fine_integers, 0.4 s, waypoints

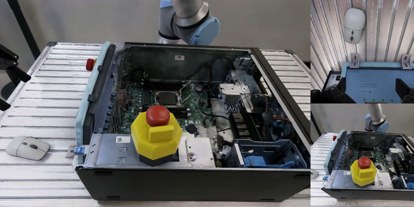R 392 456 172, -57 2 -82, -4 -100 0, 88. Camera 111 772 480, -5 -69 -73, -100 3 5
39209,45598,17185,-29864,680,9362,8760

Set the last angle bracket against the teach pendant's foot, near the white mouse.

done
